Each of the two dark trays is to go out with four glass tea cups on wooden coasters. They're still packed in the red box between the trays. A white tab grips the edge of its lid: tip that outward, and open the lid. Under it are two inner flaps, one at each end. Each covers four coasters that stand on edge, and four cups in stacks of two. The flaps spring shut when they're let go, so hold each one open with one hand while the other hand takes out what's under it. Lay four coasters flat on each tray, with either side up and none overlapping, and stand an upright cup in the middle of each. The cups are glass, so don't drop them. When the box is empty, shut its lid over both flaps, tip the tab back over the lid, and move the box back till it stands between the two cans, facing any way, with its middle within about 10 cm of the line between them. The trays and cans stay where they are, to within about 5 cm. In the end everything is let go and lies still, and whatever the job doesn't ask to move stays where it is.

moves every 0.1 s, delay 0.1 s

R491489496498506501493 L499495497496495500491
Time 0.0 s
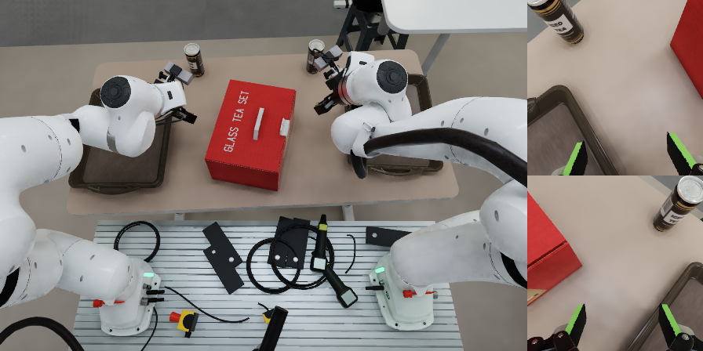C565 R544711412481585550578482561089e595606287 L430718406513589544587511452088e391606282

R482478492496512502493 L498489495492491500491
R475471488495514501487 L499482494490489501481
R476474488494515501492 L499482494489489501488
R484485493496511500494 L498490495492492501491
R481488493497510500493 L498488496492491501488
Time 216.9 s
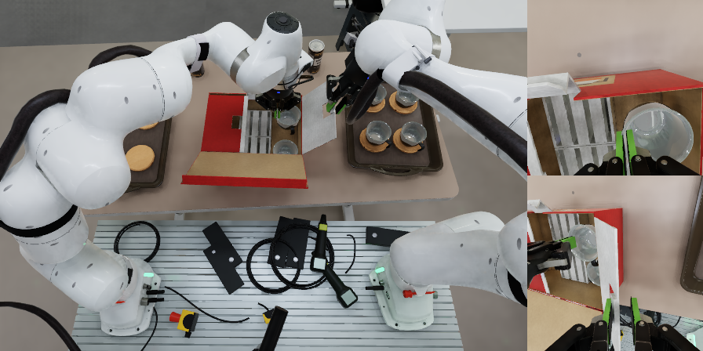C565 R541687385465593491594535496025e600607277 L505710398499600501600501496006e418618317

L478451501
L470457501
L470463502
L469481503
L468492504
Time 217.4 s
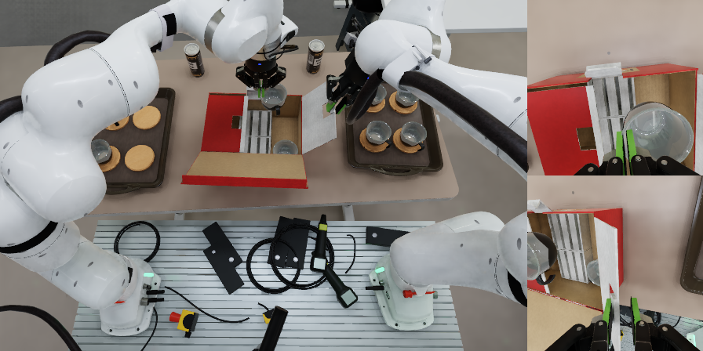C565 R541687385465593491594535496025e600607277 L492687400499600500600501496006e411613310

L467501504
L468501505
L468501505
L468501505
L468500505
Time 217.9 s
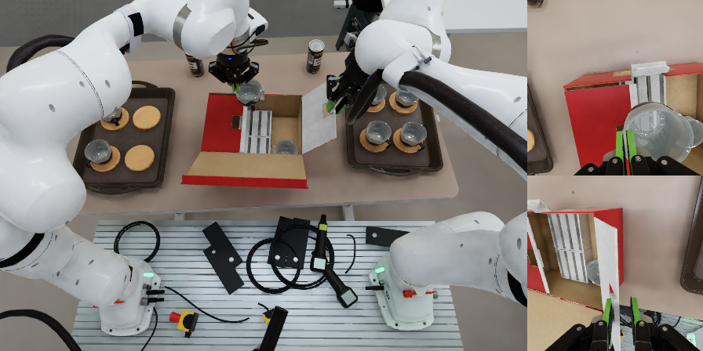C565 R541687385465593491594535496025e600607277 L474687402499600500600501496006e404610304

L468500504500499499494
L468500505
L468501505
L468501505
L468501505
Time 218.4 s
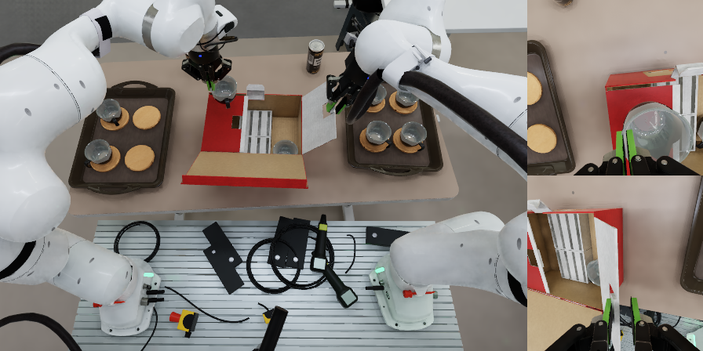C565 R541687385465593491594535496025e600607277 L457687405499600500600501497006e399608299

L468501505
L468501505
L468501505
L468501506
L469504506
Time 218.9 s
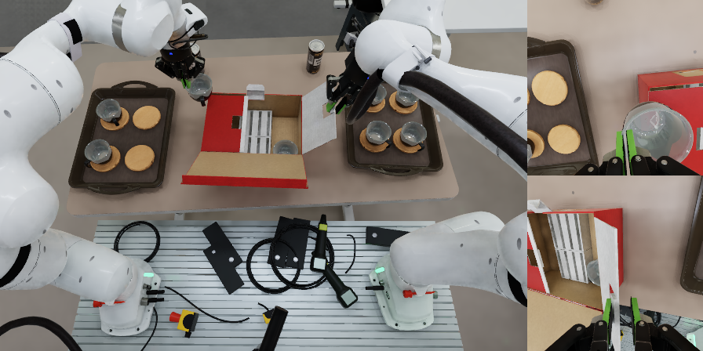C565 R541687385465593491594535496025e600607277 L440687407499600500600501497006e395607295

L469508505
L470512505500499500494
L470513505
L472515505
L472517505
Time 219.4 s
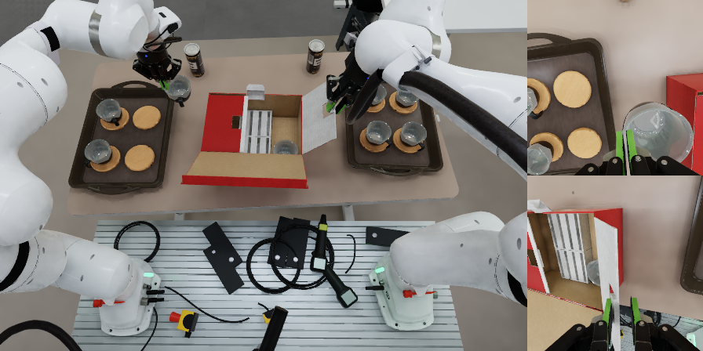C565 R541687385465593491594535496025e600607277 L423693410499600500600501498006e393606294

L472518505
L472518506
L473518506
L473519506
L473519506
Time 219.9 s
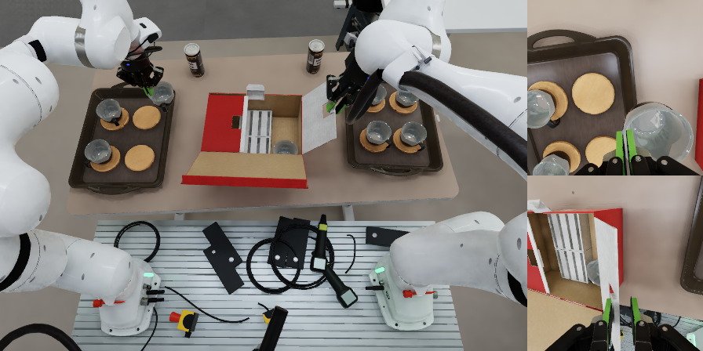C565 R541687385465593491594535496025e600607277 L409702412499600500600501498006e391607295

L472518506
L473519506
L474519506500499500494
L485512504
L489511504
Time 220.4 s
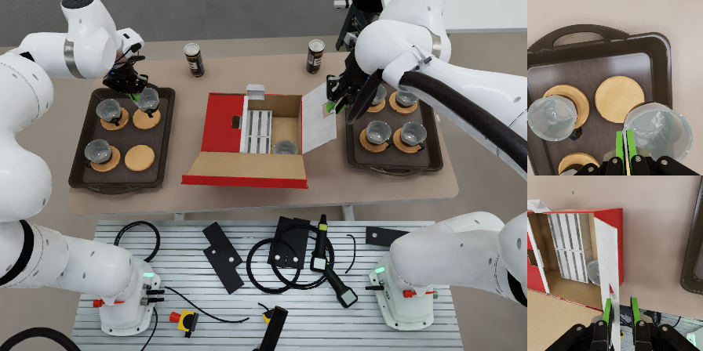C565 R541687385465593491594535496025e600607277 L395711414499600500600501499006e390607299

L490511503
L486515503
L490511503
L496507502
L496507502
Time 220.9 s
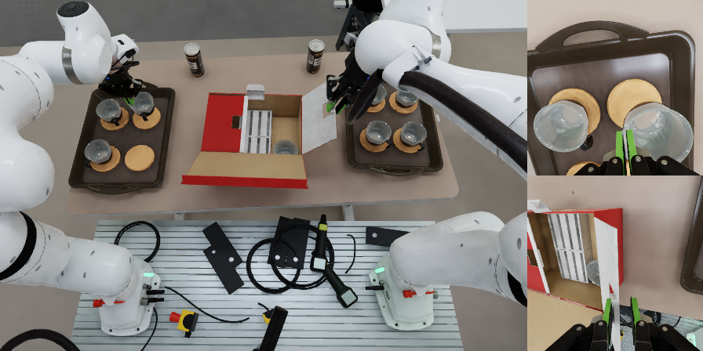C565 R541687385465593491594535496025e600607277 L389717415499600500600501499006e390608302

L495508502
L496507502
L497505502
L497506502
L496507502
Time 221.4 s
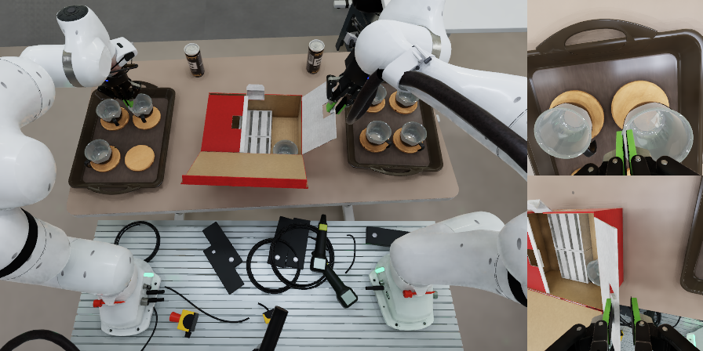C565 R541687385465593491594535496025e600607277 L387720416499600500600501499006e390608303

L498505501
hold
hold
hold
hold
hold
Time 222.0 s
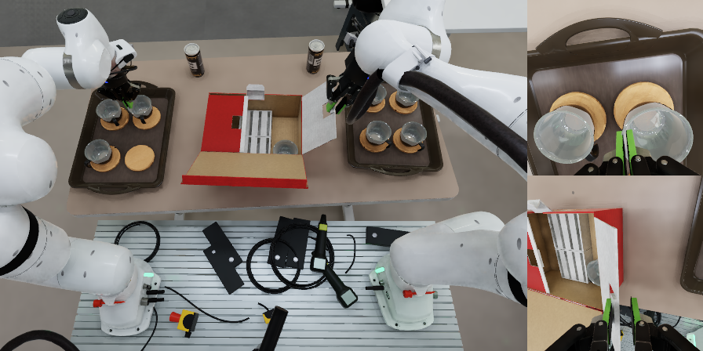C565 R541687385465593491594535496025e600607277 L386722416499600500600501499006e390608304

hold
L500507501
L501514502
L501515502
L501510501
L500503500
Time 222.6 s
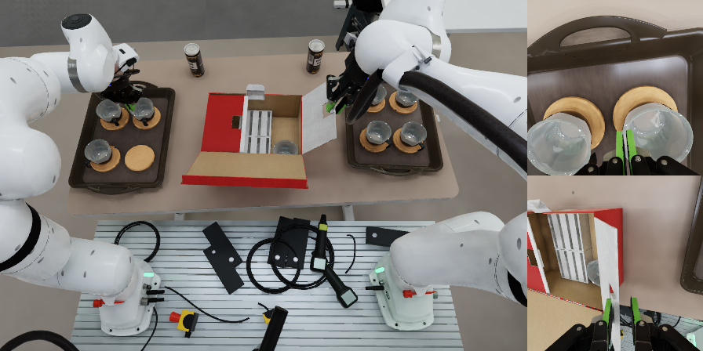C565 R541687385465593491594535496025e600607277 L386726416499600500600501499006e390609307

L500502500
L500502500500500499518
L500502500500500499518
L500483500500500500517
L502465499500500500508
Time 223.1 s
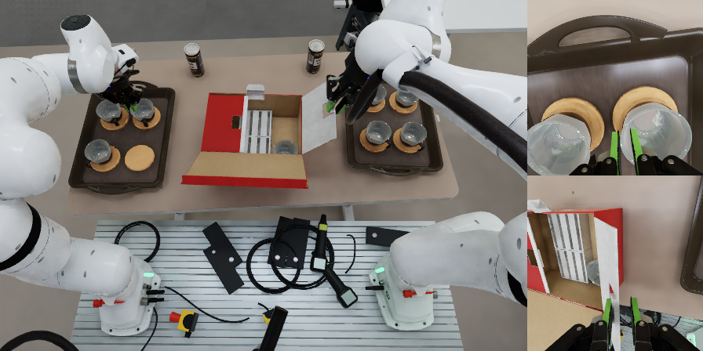C565 R541687385465593491594535496025e600607277 L386726417500600500600500499020e390609306

L516454492
L529460485
L540472483500501501500
L540474484
L533478485
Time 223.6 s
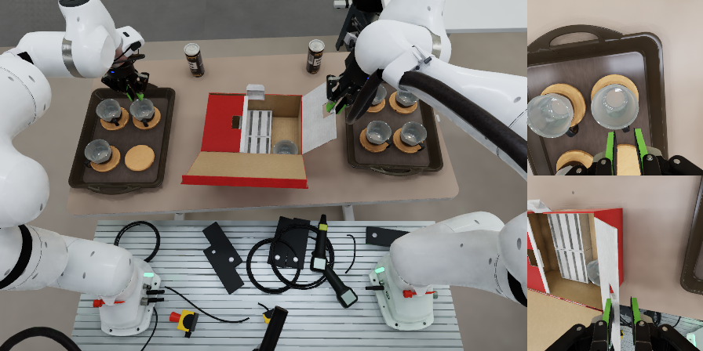C565 R541687385465593491594535496025e600607277 L399707412501600500600499498024e390607296

L529483486
L527490488
L529492487
L530495487500501501500
L530498486
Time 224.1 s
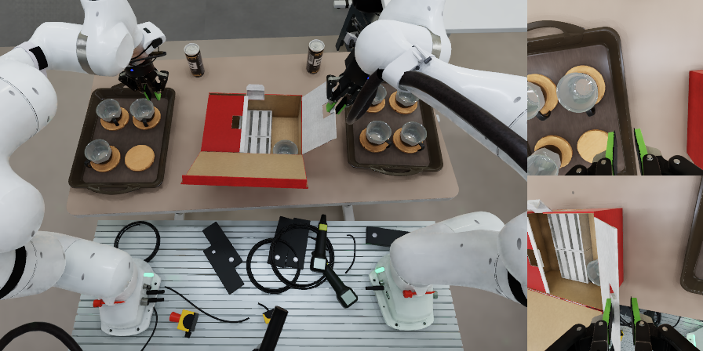C565 R541687385465593491594535496025e600607277 L416699406500600500600500497024e391606290

L530502487
L531502487
L531502487
L531502487
L531502487
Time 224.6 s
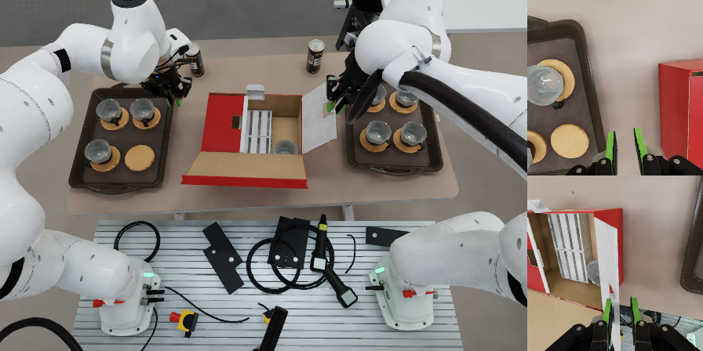C565 R541687385465593491594535496025e600607277 L432700400500600500600500497024e393606288

L531502487
L532502487
L532503488
L532502489500501500500
L531502489
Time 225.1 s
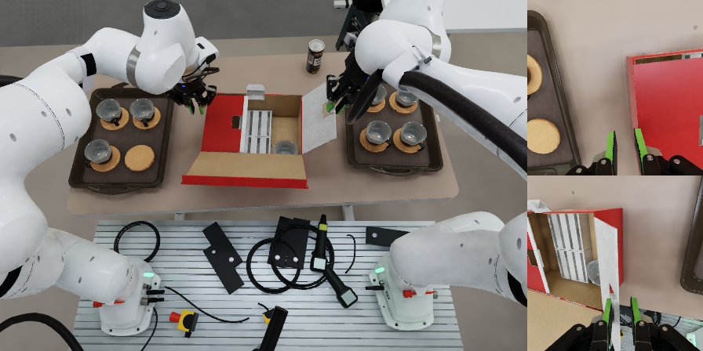C565 R541687385465593491594535496025e600607277 L449700394500600501600500496024e395606288

L531502488
L532502488
L532502488
L532502489
L531502489
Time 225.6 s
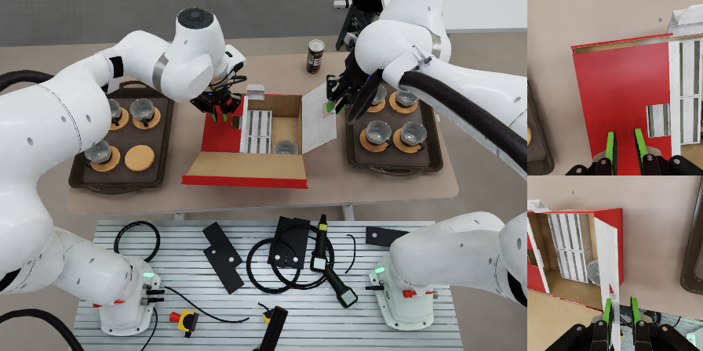C565 R541687385465593491594535496025e600607277 L465701388500600501600500495024e398606290

L532502489
L531502489
L531502488
L530502488
L531502489
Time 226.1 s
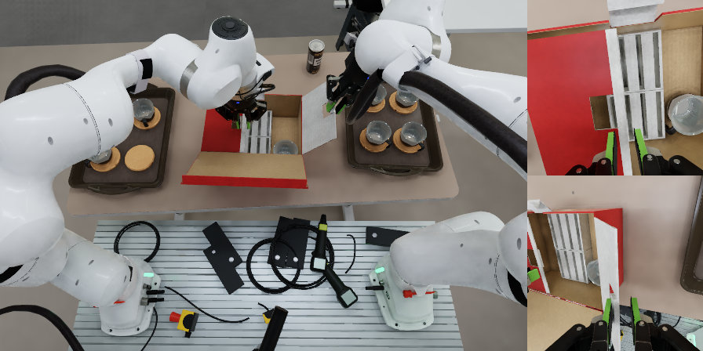C565 R541687385465593491594535496025e600607277 L482702382501600500600499496024e402607294

L531502489
L531502489
L530504489
L529506490
L517505494
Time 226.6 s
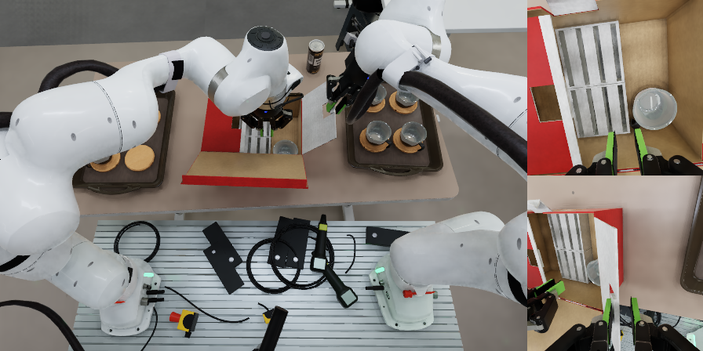C565 R541687385465593491594535496025e600607277 L498703376501600500600499496024e408609299

L508512498
L501517500
L504521499
L504514499
L502508500
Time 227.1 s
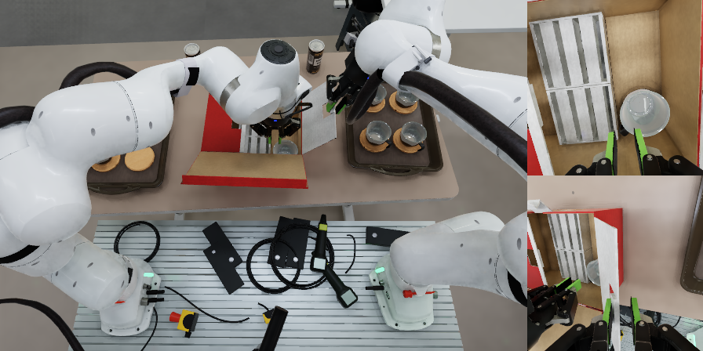C565 R541687385465593491594535496025e600607277 L503710374500600500600500496024e411611303

L500508500
L500511500
L500510500
L500508501
L500508501
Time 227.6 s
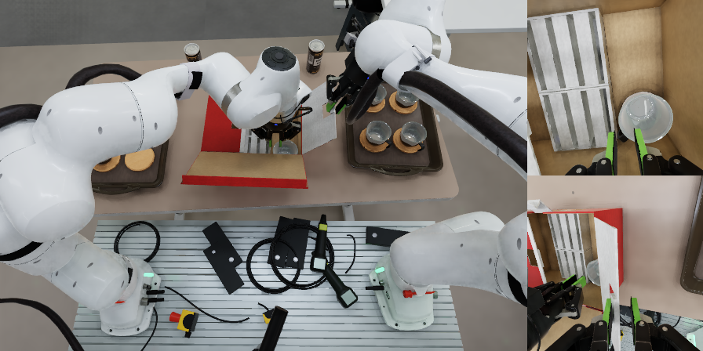C565 R541687385465593491594535496025e600607277 L503714374500600500600500496024e412611304

L500509501
L500506500
L499502500
hold
hold
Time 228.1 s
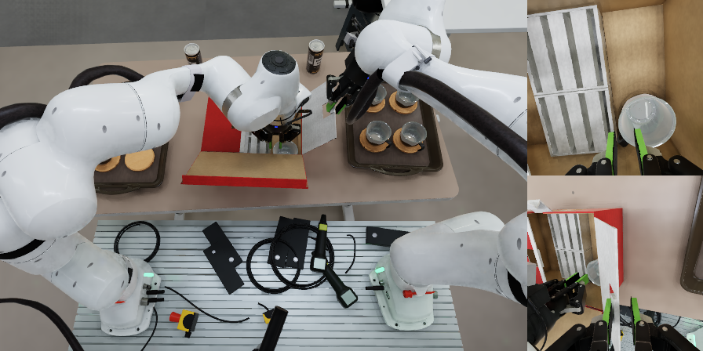C565 R541687385465593491594535496025e600607277 L503716374500600500600500496024e412612305

hold
L498511500
L497520500
L498525501
L500522502
L501511501500500500476
L501505500500500500476
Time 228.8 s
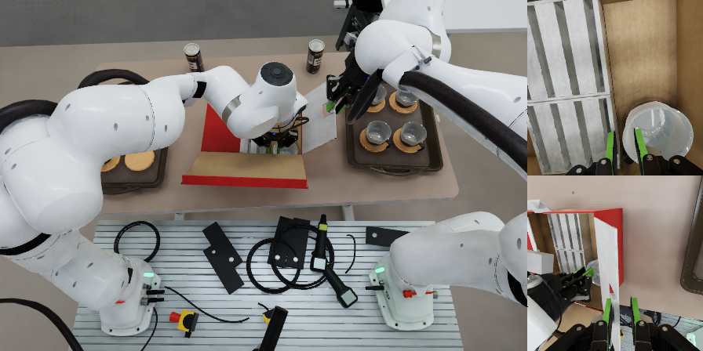C565 R541687385465593491594535496025e600607277 L502725374500600500600500496022e413613307

L500500501500500500479
L500500501500500500488
L500482500500500500494
L500464500500500500494
L497446499500500501494
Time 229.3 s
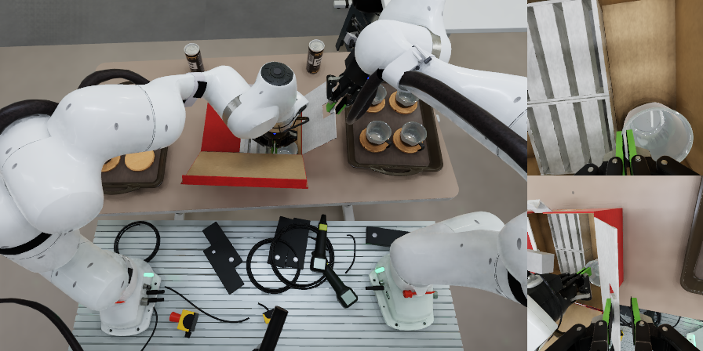C565 R541687385465593491594535496025e600607277 L502722375500600501600500496006e413612306

L493444499
L482450500
L472454502
L466466501
L469476500
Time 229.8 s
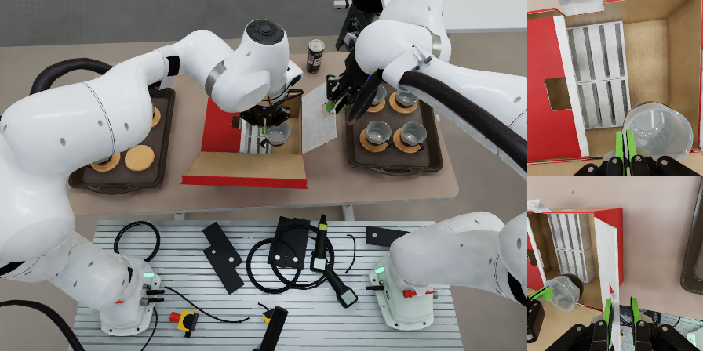C565 R541687385465593491594535496025e600607277 L494696375499600501600501496006e405608296

L469492500
L467499501
L465502500
L467501500
L467500501
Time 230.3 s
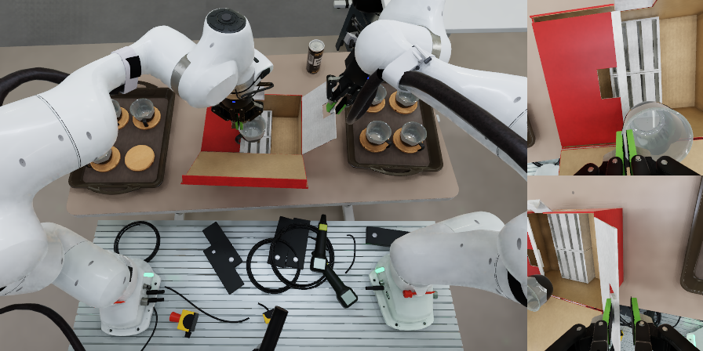C565 R541687385465593491594535496025e600607277 L477692375499600500600501496006e398606286

L467501501500499499494
L467501501
L467501501
L467500501
L467501501
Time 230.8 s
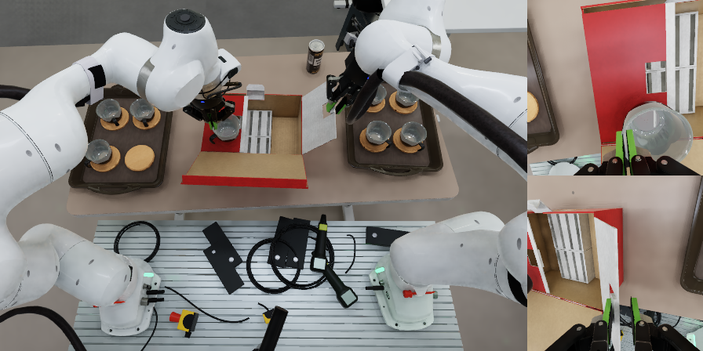C565 R541687385465593491594535496025e600607277 L460692376499600500600501497006e391606277

L467501501
L466501501
L466501501
L466500501
L466502501
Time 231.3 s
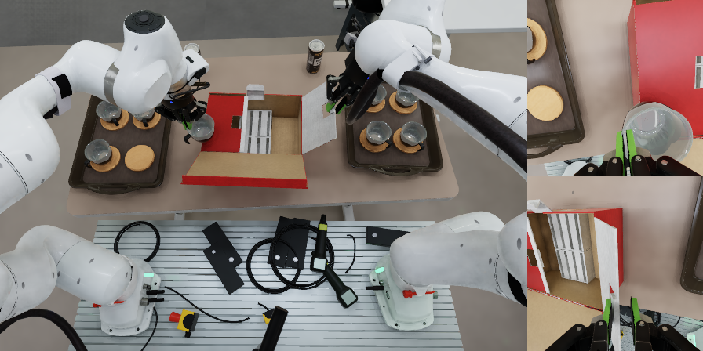C565 R541687385465593491594535496025e600607277 L442692376500600500600500497006e387607269

L466503501500499500494
L466507501
L467509501
L468512501
L469514501
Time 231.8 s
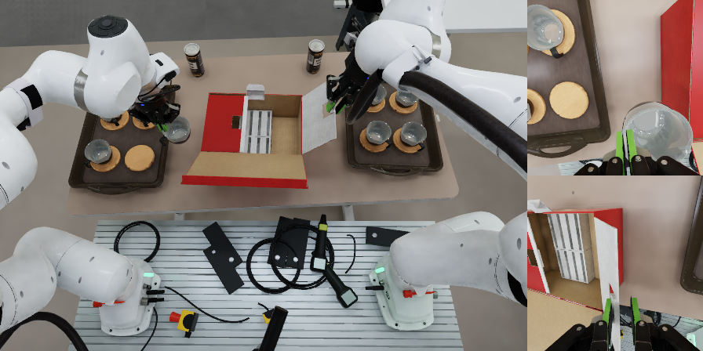C565 R541687385465593491594535496025e600607277 L425695376500600500600500498006e383609264

L470515502
L470515502
L470515501
L470515501
L470516501
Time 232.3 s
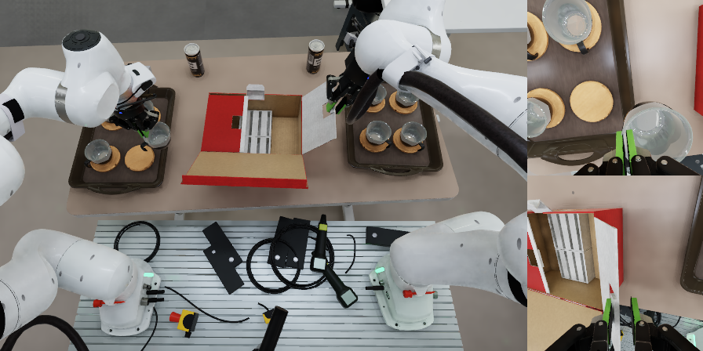C565 R541687385465593491594535496025e600607277 L409703376500600500600500498006e382610261

L470516502
L470517501500499500494
L471517501
L483511502
L487510502
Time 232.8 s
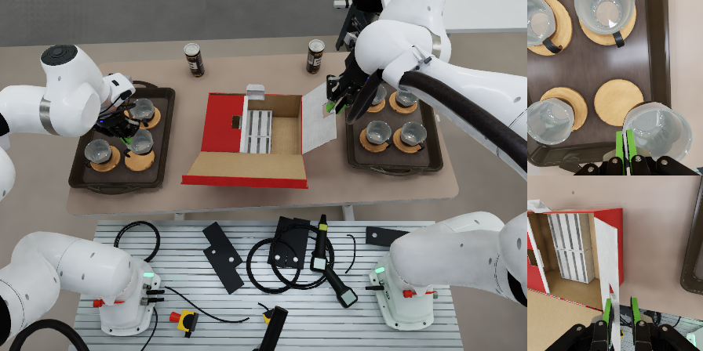C565 R541687385465593491594535496025e600607277 L395712376500600500600500499006e382610260

L488511502
L484514501
L489511502
L494507501
L494507501
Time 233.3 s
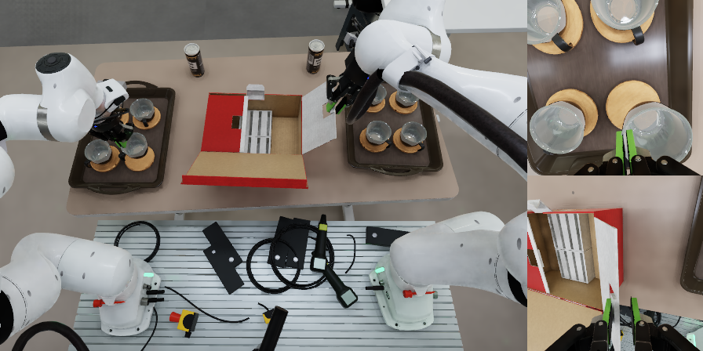C565 R541687385465593491594535496025e600607277 L389717377500600500600500499006e382609262

L493508501
L494507502
L495506502
L495506501
L495507501
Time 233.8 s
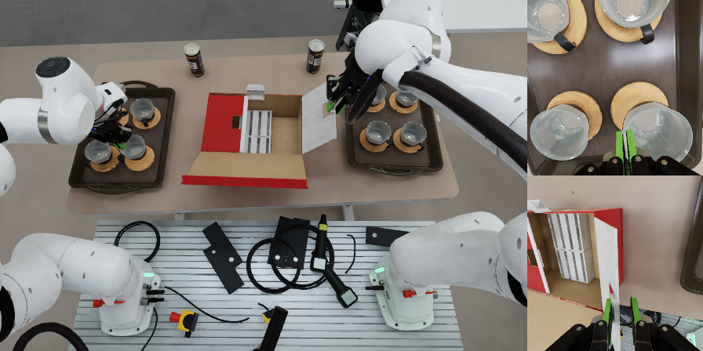C565 R541687385465593491594535496025e600607277 L387720377500600500600500499006e382609264

L497504501
L498501501
hold
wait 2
R505486501 L499506501
R510472502 L499513501
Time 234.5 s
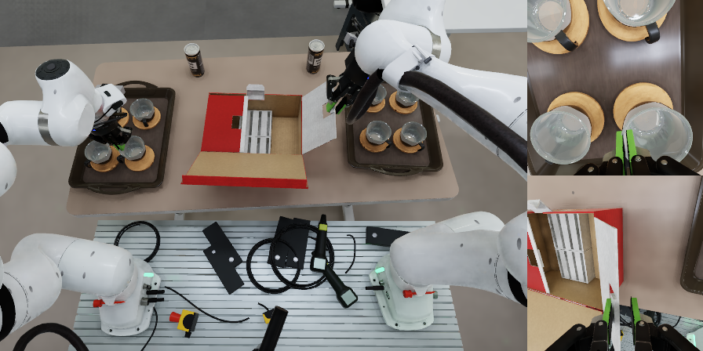C565 R541687385465593491594535496025e600607276 L386722377500600500600500499006e382608265

R510474501 L499513502
R500483492502495500500 L499509502
R490490486505490500500 L500504501
R484484478507486501500 L500504500
R483484475508484501500 L500504500
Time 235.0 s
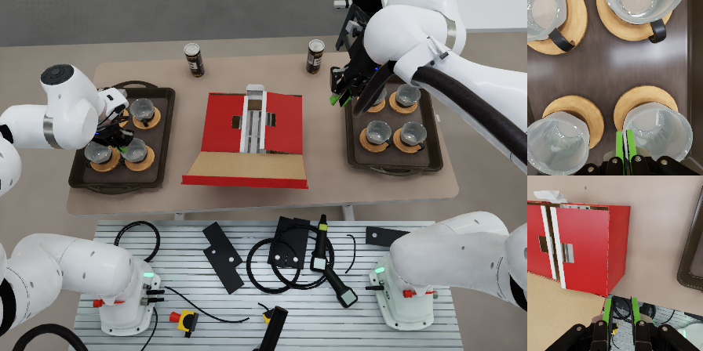C565 R541676382465593492593535507025e602608273 L386726377500600500600500499006e382608268

R481488474508483501505 L500502501500500500518
R481488476508484501505 L500502501500500500518
R483487477508485501505 L500487501500500500517
R484488478507485501500 L500472501500500500508
R489492484505490501500 L500470499
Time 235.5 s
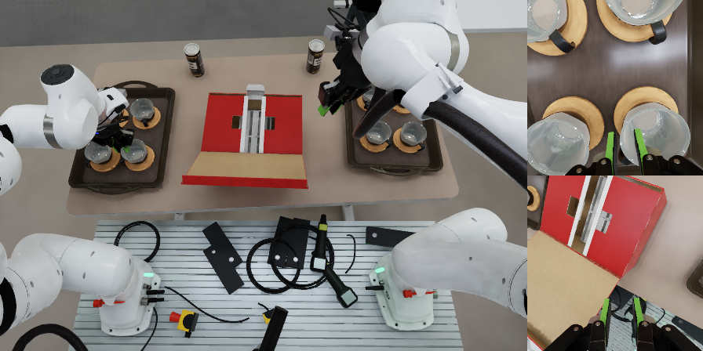C565 R532669369465594495585534539030e608611264 L386724378500600500600500499024e382608267

R490493486504492501500 L500472497
R490493486505490501500 L501473499
R486491482505489501500 L501464500
R484489479506487501500 L501464498
R482488476508484501500 L501469498
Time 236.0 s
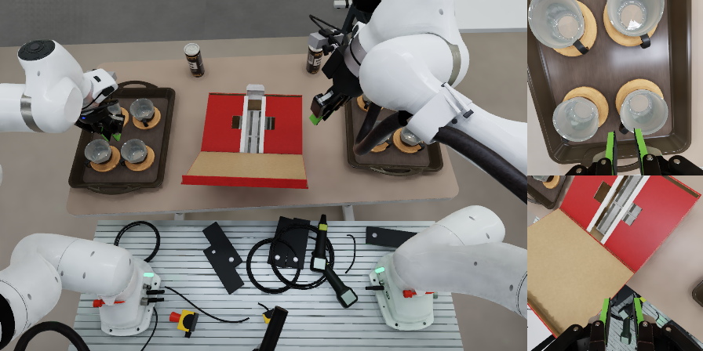C565 R526664361464593497575531558031e612613260 L386707377500600501600500499024e381610259

R479489473508483501505 L501483499
R480491474508483501505 L501495499
R480495476508483501505 L501504499
R478496476508484502500 L501502501
R478498474508484502500
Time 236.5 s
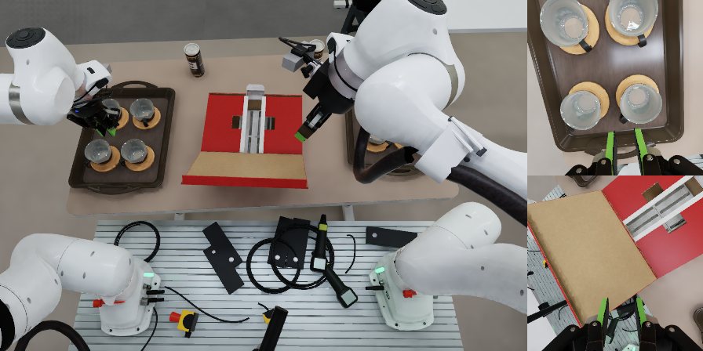C565 R516659348463593499552521583037e618616258 L386701377500600500600500499024e381611257

R478499474508483502500
R477501474508483501500
R478502477508485501500
R486502485505491501500
R490502489504493501505
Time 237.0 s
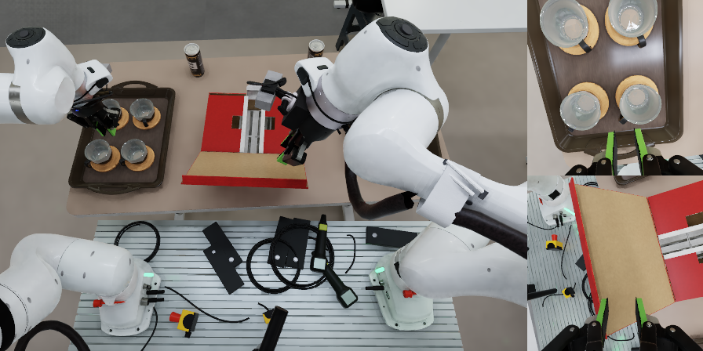C565 R505659335462592501525509596037e623617258 L386701377500600500600500499024e381611257

R490501488504492501505
R487501486504492501500
R490501489503493501500
R495501494501496501500
R495501494501497501500
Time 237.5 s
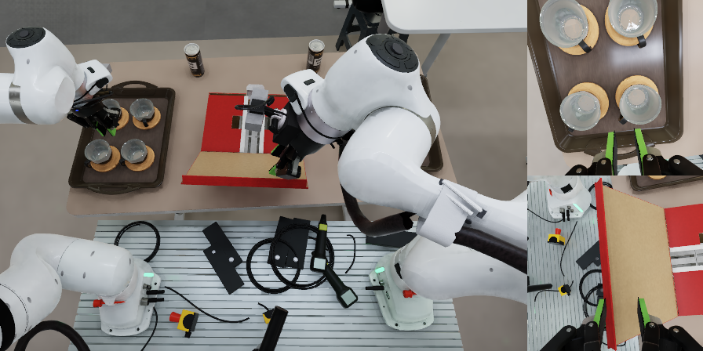C565 R501660330460592502513503599042e624617259 L386701377500600500600500499024e381611257

R494501495501497501500
R494501494502496501500
R494501494502496500500
R494501494502496500500
R494500495501497500500
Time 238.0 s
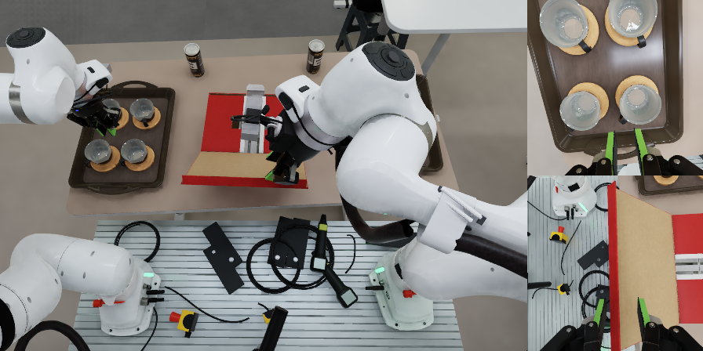C565 R498660327460591502506500600042e625617260 L386701377500600500600500499024e381611257

R497500498
hold
hold
hold
R499513497
R499526495
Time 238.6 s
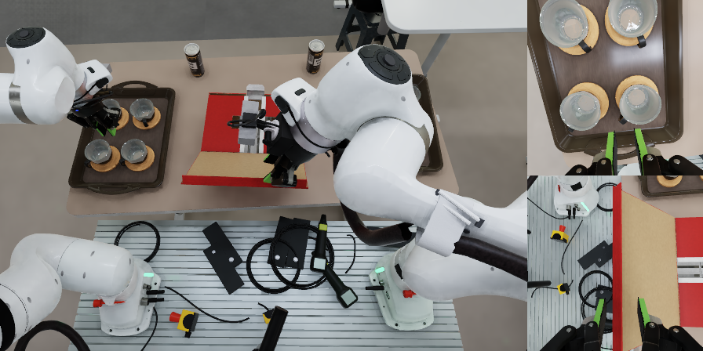C565 R497661326460592502504500600042e625617260 L386701377500600500600500499024e381611257

R499536496
R500535498
R500525502
R500518506
R501496518
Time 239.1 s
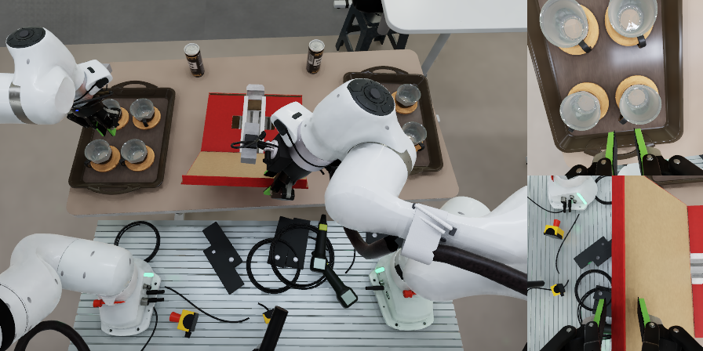C565 R497676325460592502504500600042e625617261 L386701377500600500600500499024e381611257

R502480529500500498500
R503469539499500496500
R502470540499500494500
R502478538500500494500
R503483533500500494500
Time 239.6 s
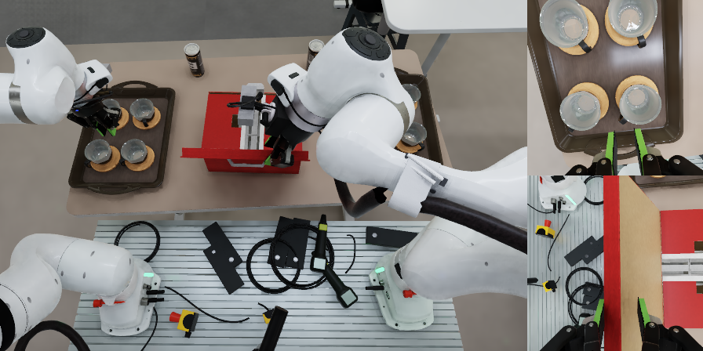C565 R498665341464593502504500600042e618612267 L386701377500600500600500499024e381611257

R503487530500500495500
R503488532499500496500
R503491533499500496500
R502493534500500496500
R502496534500500497500
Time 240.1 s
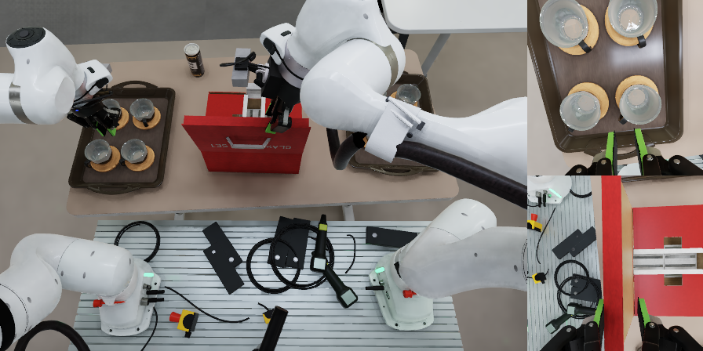C565 R499660358471596501505500600042e608608277 L386701377500600500600500499024e381611257

R502498533
R503501534
R503503534500499499500
R502507533
R502509533
